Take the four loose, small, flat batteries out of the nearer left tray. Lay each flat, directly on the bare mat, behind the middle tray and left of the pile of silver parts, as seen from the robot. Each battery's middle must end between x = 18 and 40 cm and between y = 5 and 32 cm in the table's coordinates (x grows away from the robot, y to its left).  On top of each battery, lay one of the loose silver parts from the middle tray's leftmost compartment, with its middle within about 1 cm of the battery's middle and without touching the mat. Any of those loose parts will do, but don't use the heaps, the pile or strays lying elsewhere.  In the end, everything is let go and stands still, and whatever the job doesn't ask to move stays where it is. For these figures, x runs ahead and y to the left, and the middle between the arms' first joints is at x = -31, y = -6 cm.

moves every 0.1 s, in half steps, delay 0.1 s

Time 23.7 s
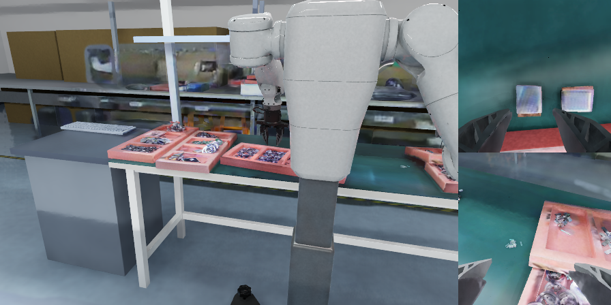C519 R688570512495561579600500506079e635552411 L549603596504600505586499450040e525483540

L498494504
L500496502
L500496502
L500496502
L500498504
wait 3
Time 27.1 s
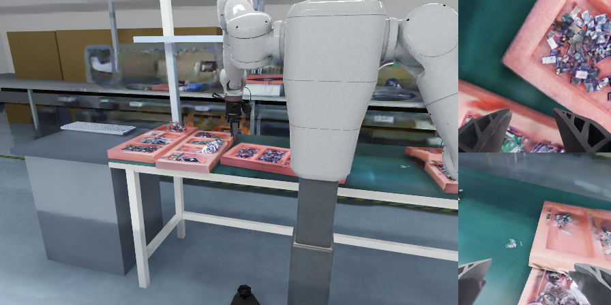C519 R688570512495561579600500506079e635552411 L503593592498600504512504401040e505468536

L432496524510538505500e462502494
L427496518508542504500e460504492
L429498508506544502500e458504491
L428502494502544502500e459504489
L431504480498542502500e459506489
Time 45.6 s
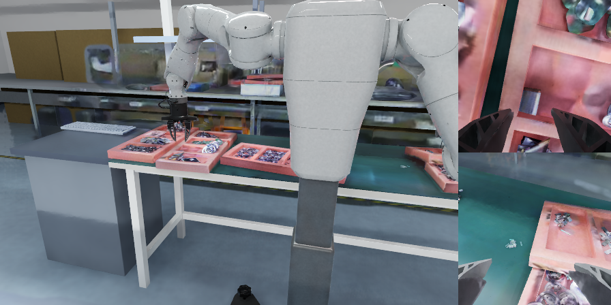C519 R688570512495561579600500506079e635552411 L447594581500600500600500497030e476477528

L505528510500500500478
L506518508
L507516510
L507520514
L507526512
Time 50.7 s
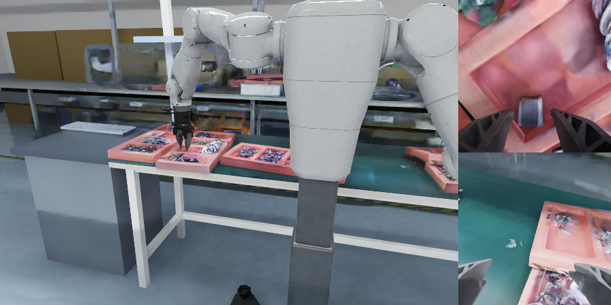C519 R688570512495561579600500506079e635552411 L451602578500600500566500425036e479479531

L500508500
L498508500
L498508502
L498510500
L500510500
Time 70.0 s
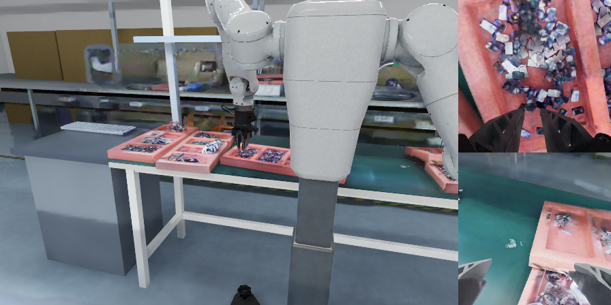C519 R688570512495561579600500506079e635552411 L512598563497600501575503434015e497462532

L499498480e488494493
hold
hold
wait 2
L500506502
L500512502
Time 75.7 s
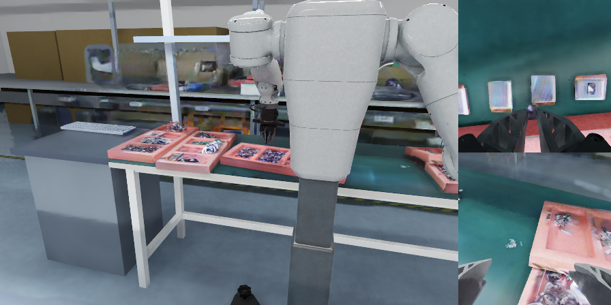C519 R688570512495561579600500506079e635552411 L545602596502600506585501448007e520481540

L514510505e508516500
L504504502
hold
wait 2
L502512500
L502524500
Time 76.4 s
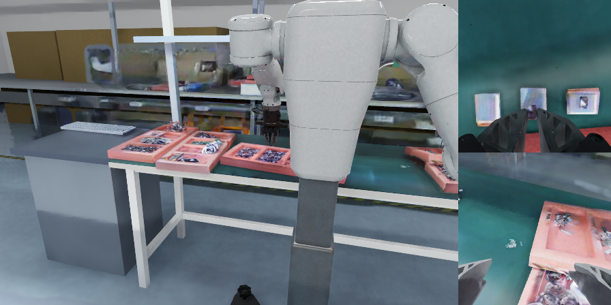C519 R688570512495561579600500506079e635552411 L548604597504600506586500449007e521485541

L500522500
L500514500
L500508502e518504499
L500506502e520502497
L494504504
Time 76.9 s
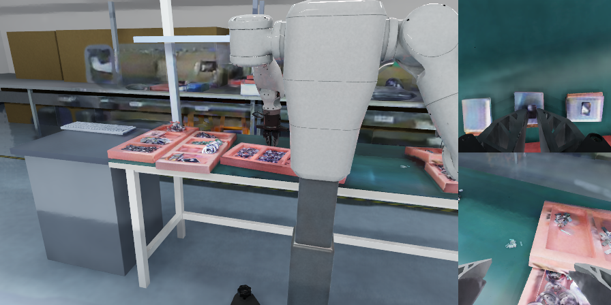C519 R688570512495561579600500506079e635552411 L549608596505600505586499449007e523488541

L496500504502498502514
L500502500500500502512
L498500500500500500509
hold
hold
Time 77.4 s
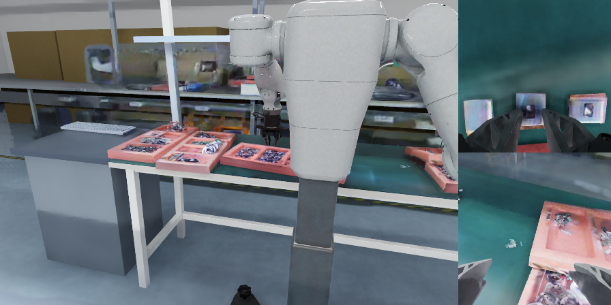C519 R688570512495561579600500506079e635552411 L549609597504600506586500449018e525488540

hold
L498488502
L498476502
L500472502
L498472502500500500495
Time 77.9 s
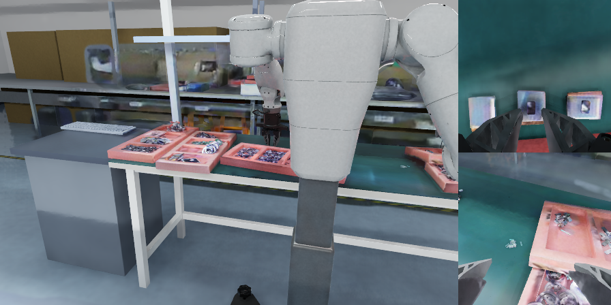C519 R688570512495561579600500506079e635552411 L549606597504600506586500449018e524486540

L498472500500500500495
L498470502e508472494
L498470500e510472495
L500468502
L502480500
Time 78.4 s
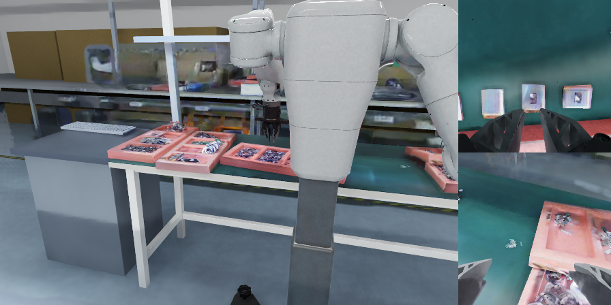C519 R688570512495561579600500506079e635552411 L548599597504600506586500449014e525480539

L504494500
hold
hold
L492502496e498496500
L469504486500500504500e488488499
L438504472500500508500e472476498
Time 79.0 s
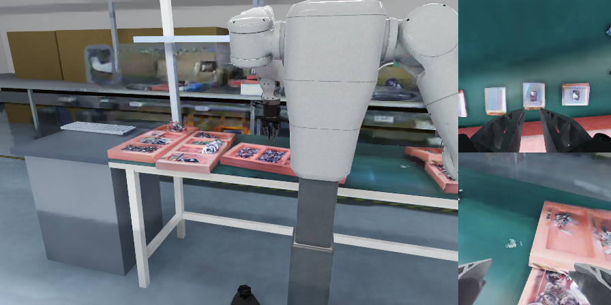C519 R688570512495561579600500506079e635552411 L547598596503600506586500449014e524477539

L414504457499498510500e456464495
L404504436497498510500e446458493
L407504416496498508500e439454488
L416502401494498504500e435454482
L435500390494500500500e435456478
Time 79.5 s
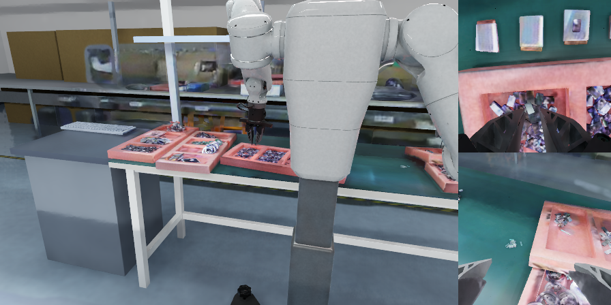C519 R688570512495561579600500506079e635552411 L525599582496600505586506450014e512468537

L453498385494500498500e437460476
L473496388494502496500e441468476
L488494401494502494500e449474477
L499494422496500492500e463482482
L503494452e477488489
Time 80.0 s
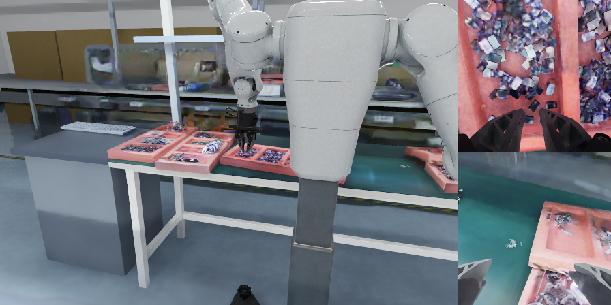C519 R688570512495561579600500506079e635552411 L516599556499600501586502449014e498460532

L501496480e490496495
hold
hold
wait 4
L500506500
L500512500500502500500
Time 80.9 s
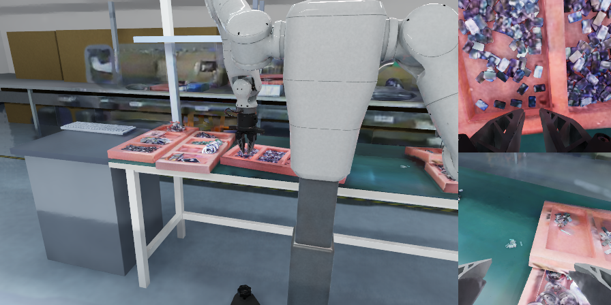C519 R688570512495561579600500506079e635552411 L517598551500600500586500449014e496459531

L500514500
L500512502498502500500
L502510502
L500510500
L502510500500502500500
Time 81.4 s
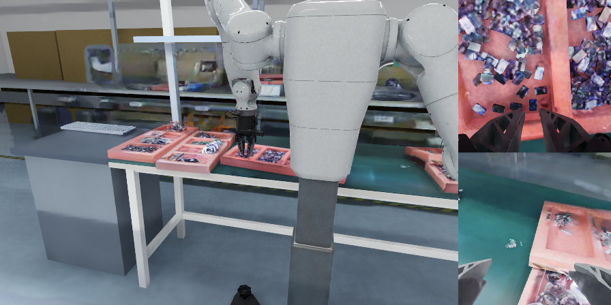C519 R688570512495561579600500506079e635552411 L516601551500600500585500448014e496461532

L502506500
L502506502
L502508502
L500510502
L500510500
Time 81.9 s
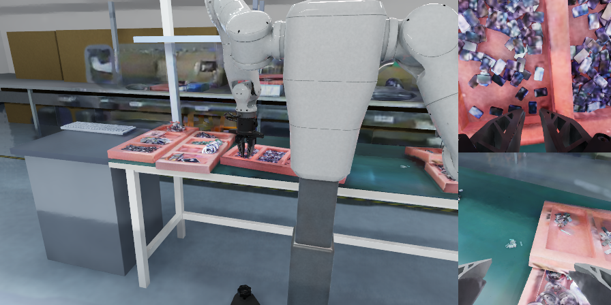C519 R688570512495561579600500506079e635552411 L516603551500600500585500447014e496462533

L502510500
L502508500
L502506502
L502506502
L502508502
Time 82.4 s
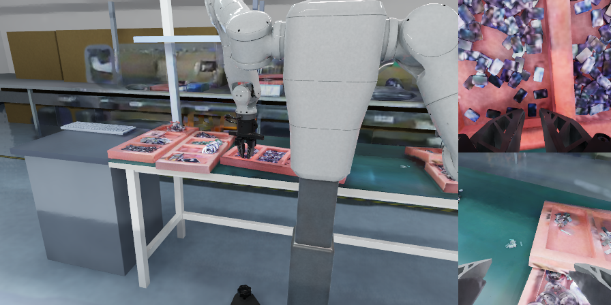C519 R688570512495561579600500506079e635552411 L516604551500600500585500447014e497464533

L500506502500502500487
L500502502500502500487
L500502502500500500494
L500502502500500500494
L500500500500500500494
L500500500
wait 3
L507474516e504480492
L519410551e512436473
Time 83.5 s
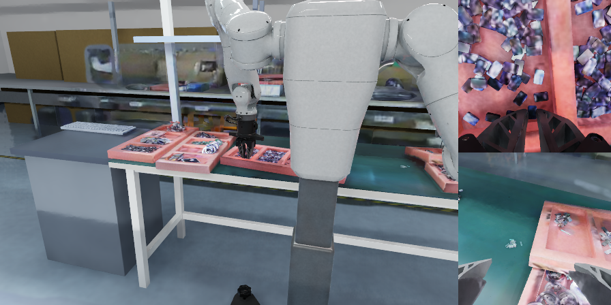C519 R688570512495561579600500506079e635552411 L517604551500600499585499447007e497463533

L527352578e515404449
L524366572508500500494e509416450
L512434537e504460474
L504482508
hold
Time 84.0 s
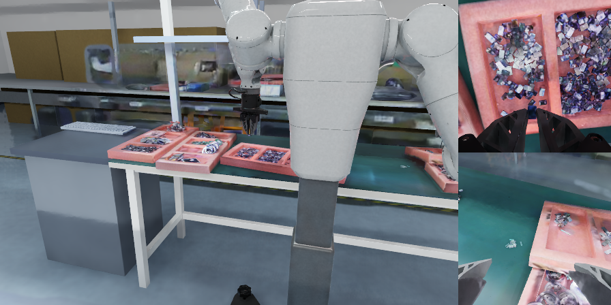C519 R688570512495561579600500506079e635552411 L521582563500600500585501447007e500449526

hold
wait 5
L502502506e502504504
L505508522e505512510
L507516545e515526521
L512522563504502502494e522536529
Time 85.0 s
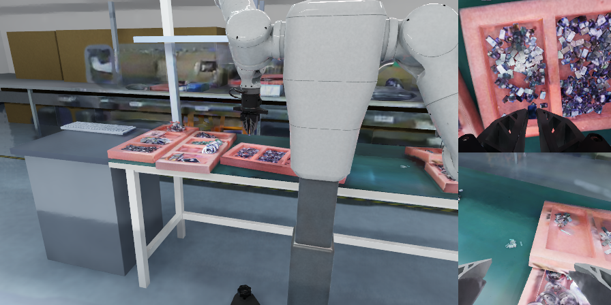C519 R688570512495561579600500506079e635552411 L521582565500600500585500447007e501451527

L517530577e526548536
L525536584504502500494e530560538
L529542586506500498494e532566538
L533546582e532574536
L535548576504500498494e530580532
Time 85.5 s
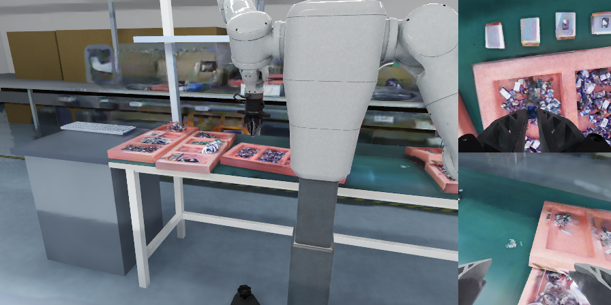C519 R688570512495561579600500506079e635552411 L527590585499600504584502447007e507464535

L536548568504498496494e528580526
L533548556502496496494e527576520
L529544546502498496494e523570513
L524538536502498496494e517560509
L519530523e514546505
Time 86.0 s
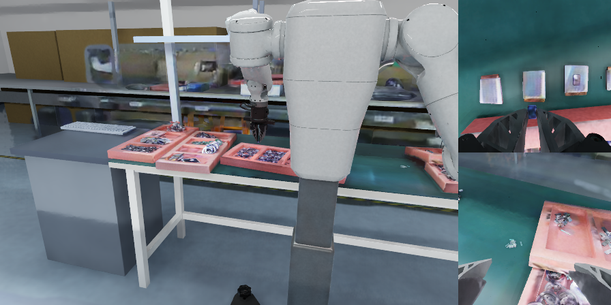C519 R688570512495561579600500506079e635552411 L534601599502600506585501448007e513481541

L511518513500498498494e508530502
L506508506e504514500
L502502504
hold
hold
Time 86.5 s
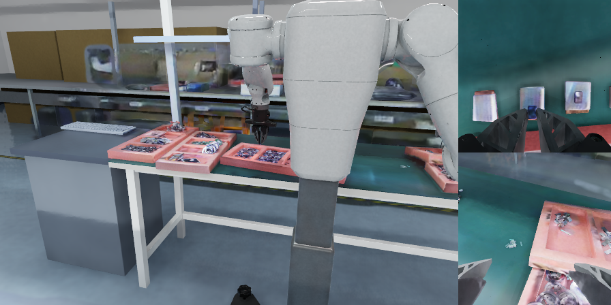C519 R688570512495561579600500506079e635552411 L536604602504600506586500449007e515487541

hold
L500514500
L500526500
L500522498
L502512500
L502508502e518504499
L502508502e520502499
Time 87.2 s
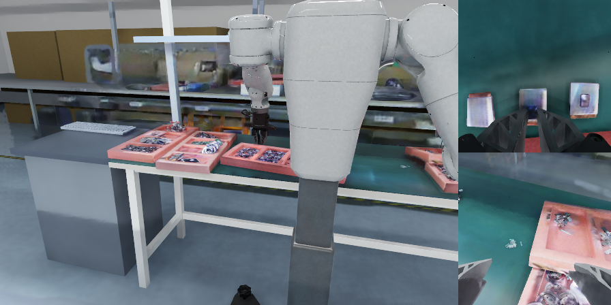C519 R688570512495561579600500506079e635552411 L537608602504600506586500449007e516490541

L494504502
L496502502500500500514
L502502500500500500508
L500500502500500500505
hold
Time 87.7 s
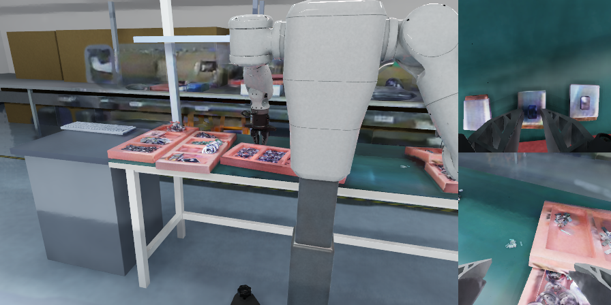C519 R688570512495561579600500506079e635552411 L537609602504600506586500449016e518490541

hold
hold
L500488500
L500476500
L498468502
L496468502
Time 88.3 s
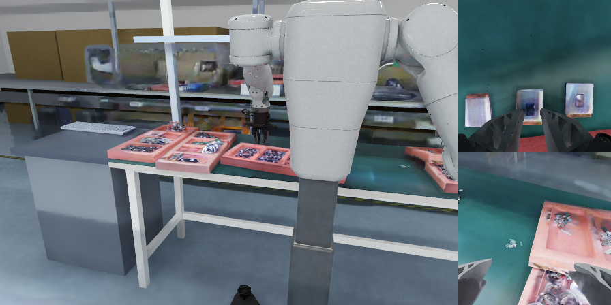C519 R688570512495561579600500506079e635552411 L537606602504600506586500449015e518488541

L498468502
L498468502e510468497
L498468502e510468495
L498472502
L500484500
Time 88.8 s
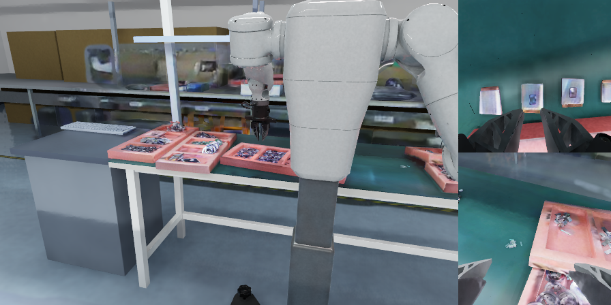C519 R688570512495561579600500506079e635552411 L536599602504600506586500449015e519482540

L500494500
hold
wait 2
L494498496500502502500e498492500
L475500484502506506500e492484498
L452504469501514510500e482472495
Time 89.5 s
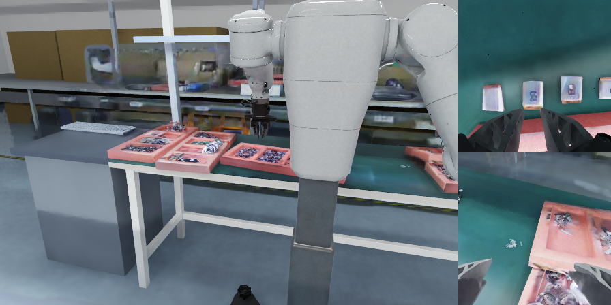C519 R688570512495561579600500506079e635552411 L535597601503600506585501448015e518479540

L433504452499520514500e472464492
L430504434497524514500e467456490
L433502418495528510500e463450486
L442500402494532506500e459448481
L456498393492534502500e457450479
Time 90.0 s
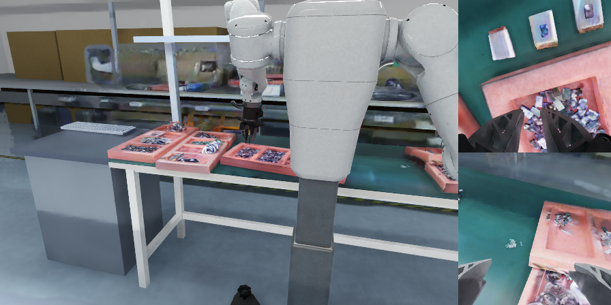C519 R688570512495561579600500506079e635552411 L519599586493600506570509430015e511469538

L477496386492534498500e459454477
L493494389492530494500e463458476
L504494400493526490500e467466478
L509494422494520492500e475476482
L507494450496510494500e485486489
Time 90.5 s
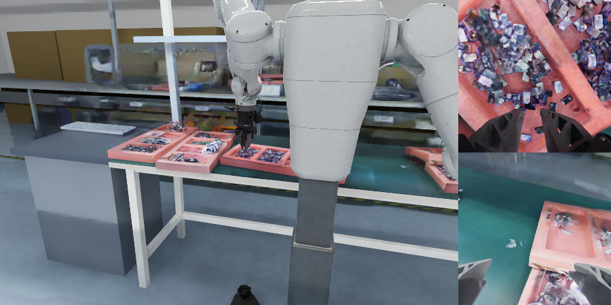C519 R688570512495561579600500506079e635552411 L515598561498600501548502412015e502459532

L505496480e494494496
L500498496
hold
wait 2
L500506500
L500512500
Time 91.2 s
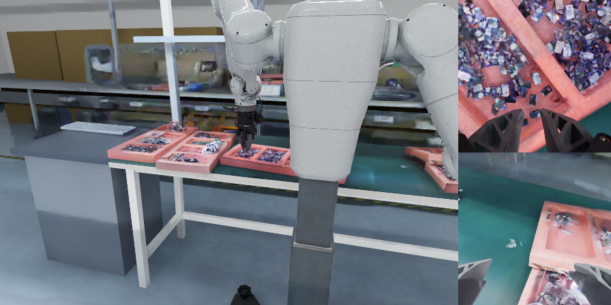C519 R688570512495561579600500506079e635552411 L516597556500600500545500411015e501458531

L498516500
L500514500
L500512500
L500512502
L500512502
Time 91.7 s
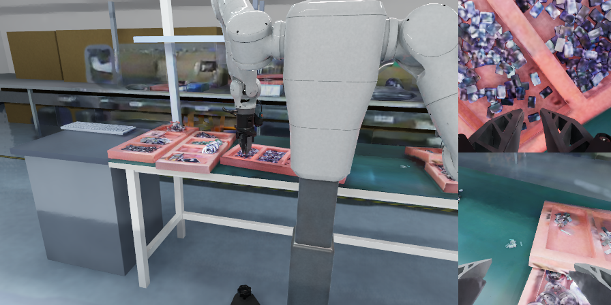C519 R688570512495561579600500506079e635552411 L516600556500600500545500411015e501460532

L500510502
L502506502
L502506502
L500508502
L500510502
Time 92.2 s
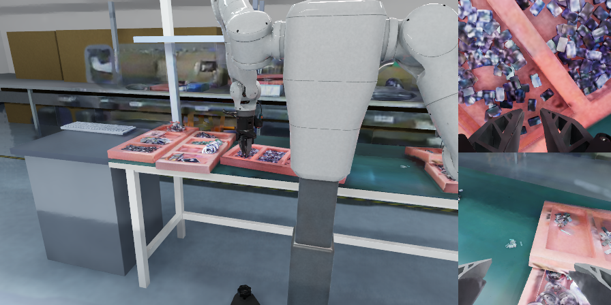C519 R688570512495561579600500506079e635552411 L516602556500600500545500411015e501462533

L500510502
L502510502
L502510502
L502506502
L500506502
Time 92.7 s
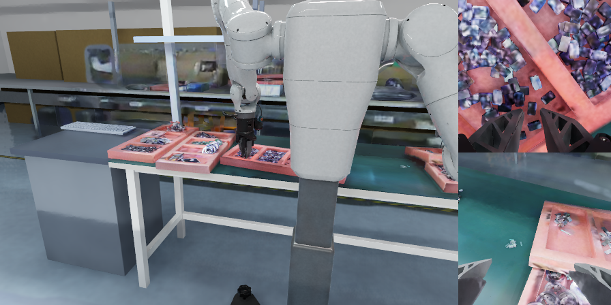C519 R688570512495561579600500506079e635552411 L516604556500600500545500411015e501463534

L500508502
L500506502500498500485
L502502502500498500485
L502502502500500500494
L500502502500500500494
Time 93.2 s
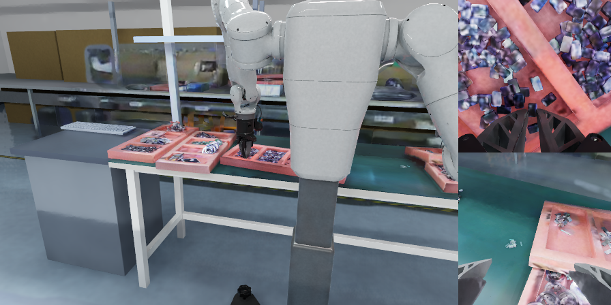C519 R688570512495561579600500506079e635552411 L516605556500600500546500411007e501463534

L500502500500500500494
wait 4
L503474518e504482492
L509410553e508440472
L513352583e509408450
L510366575506500500494e505422452
L504432538e502462474
L499482510
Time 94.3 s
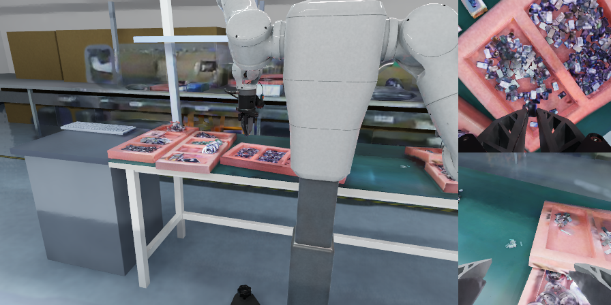C519 R688570512495561579600500506079e635552411 L518583567501600500546499411007e502451527

hold
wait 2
L502500508e502502502
L506508526502494500494e505514512
L515522553506486498494e507532522
L520534573508480496494e508550533
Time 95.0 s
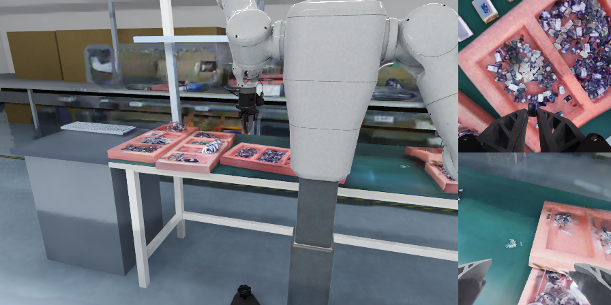C519 R688570512495561579600500506079e635552411 L518583572500600501549501413007e503452528

L523542588508474494494e508564537
L522548594508470492494e508574539
L521552591509468491494e508582535
L515556585509466491494e506584530
L508556575507466490494e503584524
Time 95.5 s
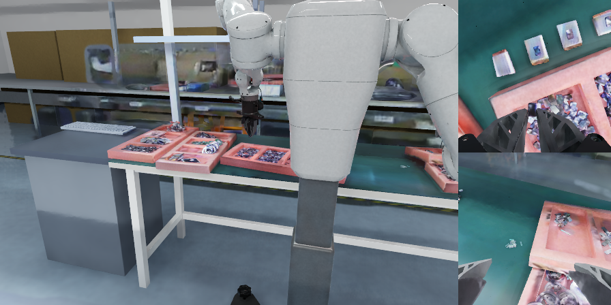C519 R688570512495561579600500506079e635552411 L524593594505599510570503429007e505469537

L502550562504468492494e501580518
L495544550504472492494e499568512
L494534536502478492494e500552508
L491522519500486496494e500534504
L495510510500494500494e500516502
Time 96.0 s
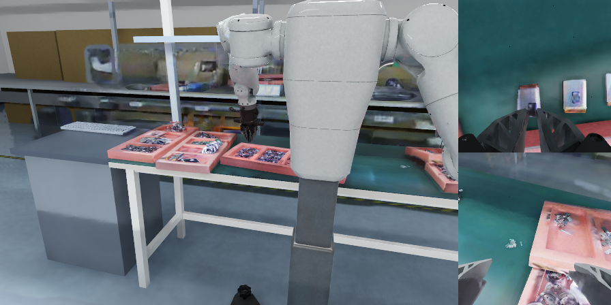C519 R688570512495561579600500506079e635552411 L524603607509599515585500447007e506484540

L500504502
hold
hold
hold
L498506500
L498508500
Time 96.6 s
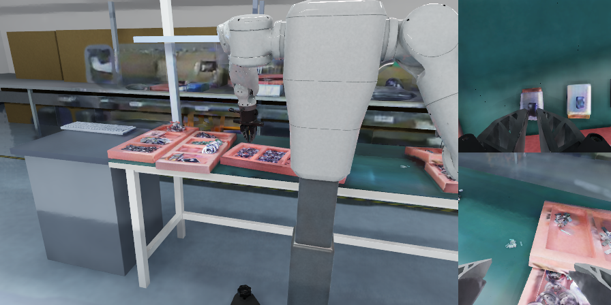C519 R688570512495561579600500506079e635552411 L524604608509599515586500449007e506486541

L500510500
L502508500
L502508500
L504508500
L504508500
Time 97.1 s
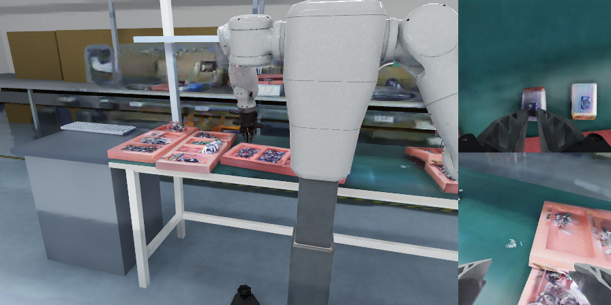C519 R688570512495561579600500506079e635552411 L524606608508599515586500449007e506488541

L504508500e516502501
L504508500e518502501
L496508500
L498506500
L502504500
